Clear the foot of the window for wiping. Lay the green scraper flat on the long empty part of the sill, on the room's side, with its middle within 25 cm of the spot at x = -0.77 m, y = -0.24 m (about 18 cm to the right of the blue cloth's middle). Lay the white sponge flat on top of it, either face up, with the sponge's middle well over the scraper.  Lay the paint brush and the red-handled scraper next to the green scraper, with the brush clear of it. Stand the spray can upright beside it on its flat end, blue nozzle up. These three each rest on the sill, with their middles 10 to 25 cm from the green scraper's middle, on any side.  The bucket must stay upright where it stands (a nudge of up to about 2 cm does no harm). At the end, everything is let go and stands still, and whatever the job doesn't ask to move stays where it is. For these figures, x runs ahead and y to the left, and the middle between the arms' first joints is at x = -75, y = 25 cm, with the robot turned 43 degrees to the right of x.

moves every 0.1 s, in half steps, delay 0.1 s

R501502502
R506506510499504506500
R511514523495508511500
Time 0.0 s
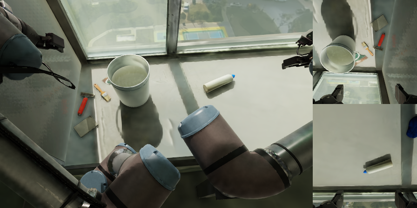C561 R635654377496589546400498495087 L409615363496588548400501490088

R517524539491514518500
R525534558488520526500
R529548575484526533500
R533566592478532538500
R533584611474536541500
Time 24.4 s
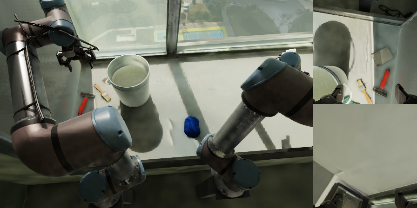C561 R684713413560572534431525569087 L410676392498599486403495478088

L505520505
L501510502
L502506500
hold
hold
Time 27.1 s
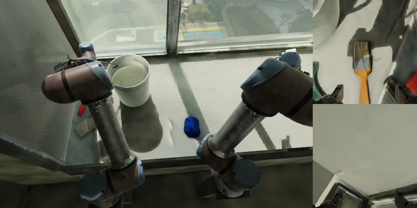C561 R684713413560572534431525568087 L395771431499597476424483437088

L500508502
hold
hold
hold
hold
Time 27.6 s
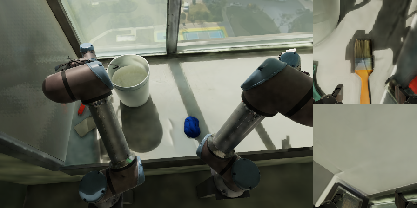C561 R684713413560572534431525568087 L395772431499597476425483436088

hold
L499506506500500500469
L498516510500502500469
L498526510500502500460
L500534510500502500460
L499534506500502500470
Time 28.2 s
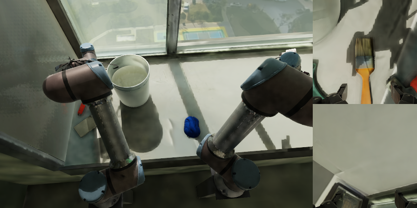C561 R684713413560572534431525568087 L395774432499597476424483437062

L499534504500500500485
L500528502
L500526500
L500518500
L500512500
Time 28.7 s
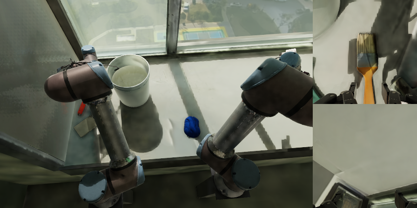C561 R684713413560572534431525568087 L395779432498597476424483437047

L500506498500500500460
L500504498500500500460
L500502498500500500460
hold
L500500498498500500467
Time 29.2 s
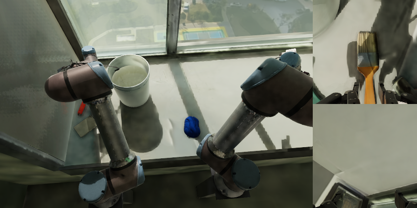C561 R684713413560572534431525568087 L395779433498597476424483437028

L500500500498500500482
L500500500500500500485
L500498500500500500485
L500498500500500500485
hold
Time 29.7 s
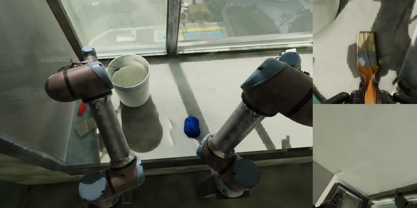C561 R684713413560572534431525568087 L395780432499597475424483437017

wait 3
L500492502
L500484502
L500476502
L500470502
L500464502
L500460502
L500458502
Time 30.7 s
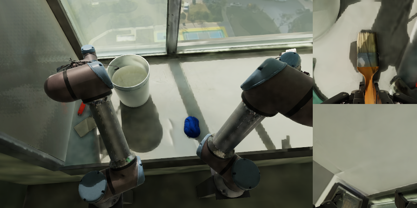C561 R684713413560572534431525568087 L395776432499597475424483437017

L499456504
L499466504
L499476504
L500484502
L500490502
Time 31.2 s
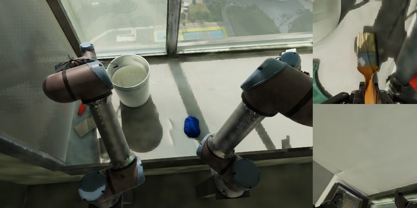C561 R684713413560572534431525568087 L395771432499597475424483437017

L500494502
hold
hold
hold
hold
